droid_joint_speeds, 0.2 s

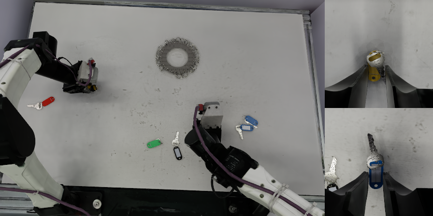R joints 49 83 43 -25 25 37, 235 -117 54, 60 3 -80, 8 -100 3, 21. L joints 8 127 95 -69 39 99, 394 287 38, -4 -63 -78, -100 -1 6, 27. Camera 158 17 767, 22 0 -97, 4 -100 1

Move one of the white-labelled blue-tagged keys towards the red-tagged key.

[0.21, 0.23, 0.17, 0.11, 0.00, -0.07, 1.00, 0.00, 0.01, 0.00, 0.00, 0.01, 0.00, 1.00]
